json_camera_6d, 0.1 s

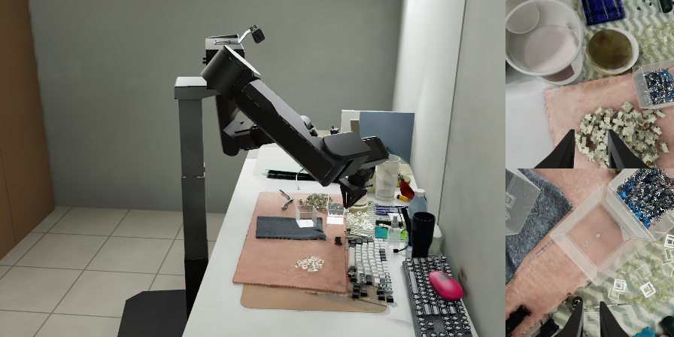R 305 115 1794, -21 83 51, 76 -19 62, 12. L 262 -9 1981, 54 83 10, -34 32 -89, 24. Base. Camera 810, 0 -94 -34
{"right": {"position": [0.305, 0.115, 1.794], "rotation": [-0.611, -0.521, 0.596, 0.764, -0.191, 0.617], "gripper": 0.012}, "left": {"position": [0.262, -0.009, 1.981], "rotation": [0.770, -0.448, -0.455, -0.336, 0.321, -0.885], "gripper": 0.024}, "base": [0.000, 0.000, 0.000]}

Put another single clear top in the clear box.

{"right": {"position": [0.276, 0.112, 1.784], "rotation": [-0.390, -0.444, 0.807, 0.917, -0.110, 0.383], "gripper": 0.007}, "left": {"position": [0.262, -0.009, 1.981], "rotation": [0.770, -0.447, -0.455, -0.336, 0.321, -0.885], "gripper": 0.025}, "base": [0.000, 0.000, 0.001]}
